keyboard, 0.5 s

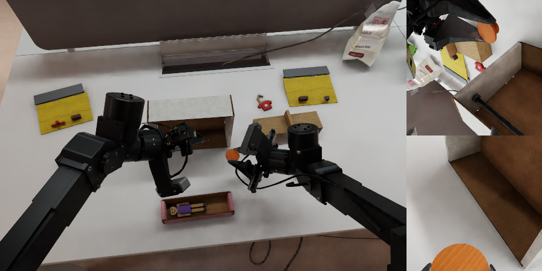R 79 674 326, -82 45 34, 41 6 91, 35. L -26 546 297, 71 60 37, -68 72 15, 45. Camera 756, 0 87 50, 100 0 0

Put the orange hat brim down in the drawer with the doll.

R> a11 r23 k20 e8 j11 x5
